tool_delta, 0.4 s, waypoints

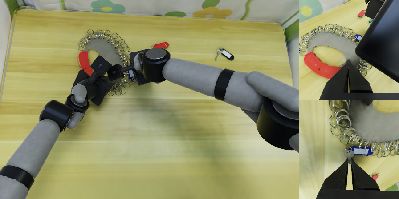R 57 748 267, 1 100 0, -29 0 96, 8. L -61 748 252, 46 69 56, 78 -1 -62, 0. Camera 767, 11 96 24, 99 -11 0

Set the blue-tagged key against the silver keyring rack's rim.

R506501501500501499492 L498501500500499500500
